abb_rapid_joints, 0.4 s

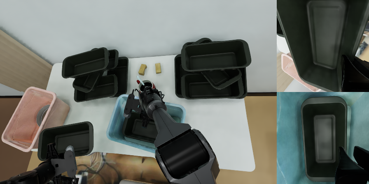R joints 31 119 -73 16 40 -62, 325 -50 151, -1 25 -97, 98 -17 -6, 22. L joints -66 57 -26 26 68 -1, 125 242 263, 33 20 -92, -91 -17 -37, 7. Camera 145 -218 880, 35 27 -90, 7 -96 -26
T_ROB_R: MoveAbsJ [30.5,119.2,-73.3,15.7,39.8,-62.5], vmax, fine, tool0;
T_ROB_R: g_MoveTo 22.2;
T_ROB_L: MoveAbsJ [-65.8,57.2,-25.6,26.5,68.3,-0.6], vmax, fine, tool0;
T_ROB_L: g_MoveTo 7.0;

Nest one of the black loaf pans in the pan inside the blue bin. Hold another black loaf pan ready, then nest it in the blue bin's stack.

T_ROB_R: MoveAbsJ [30.5,118.4,-73.8,15.8,40.1,-62.9], vmax, fine, tool0;
T_ROB_R: g_MoveTo 22.5;
T_ROB_L: g_MoveTo 0.0;
